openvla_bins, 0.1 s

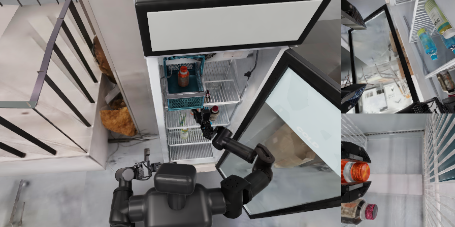R 166 -81 1301, -24 -78 57, 97 -23 10, 37. L 32 331 1273, 92 -6 39, 36 -25 -90, 106. Camera 1480, -3 -52 -86

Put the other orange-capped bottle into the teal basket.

128 128 128 128 128 128 51 128 128 128 128 128 128 255
